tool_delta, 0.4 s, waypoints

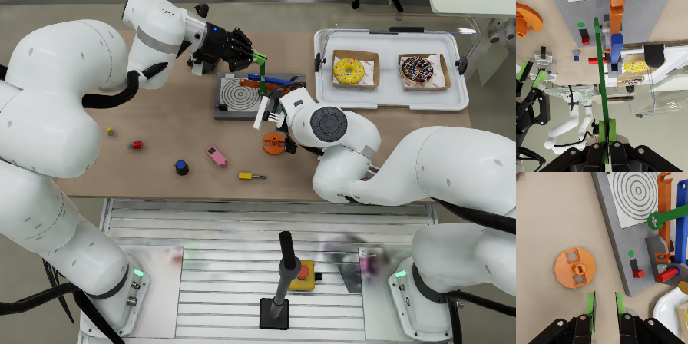R 84 961 570, -14 86 49, 28 -44 85, 27. L 3 851 714, 87 50 -1, 2 0 100, 6. Camera 1051, 0 91 42, 100 0 0

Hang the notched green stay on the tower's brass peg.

R500500500500500500499 L500491500500500500494
